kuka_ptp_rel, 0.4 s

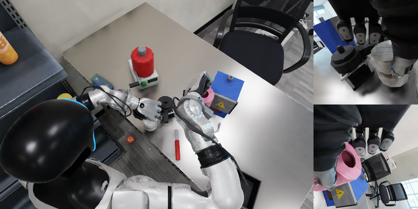R joints -49 -85 15 -24 -47 -8 52, 334 -246 243, 18 -49 -85, -95 -30 -3, 64, tips 4 -65 140, 1 -151 136, 15 -88 86, 26 -92 78, 38 -100 70. L joints -70 31 -46 14 50 -46 -26, 280 -76 77, 1 1 -100, 11 -99 -1, 51, tips 1 71 132, 1 142 132, 11 95 81, 26 99 78, 41 102 69. Camera 1 -184 781, 43 13 -89, 28 -96 0

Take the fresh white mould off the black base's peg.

R: GRIP(44.0)
L: PTP_REL {A1 1.39, A2 -0.43, A3 -0.62, A4 0.87, A5 3.02, A6 -0.07, A7 2.77}
L: GRIP(35.2)
